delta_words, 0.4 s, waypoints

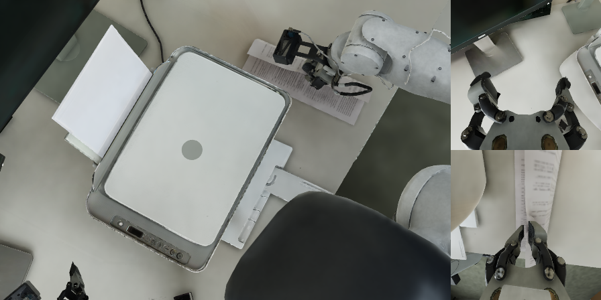R 190 1175 487, -31 94 13, 39 0 92, 8. L -334 1069 18, -54 59 60, 74 -2 67, 120. Camera 1257, 0 97 26, 100 0 0

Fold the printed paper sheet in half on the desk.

R left 2 down 6 near 6 tipaway 0 close 8
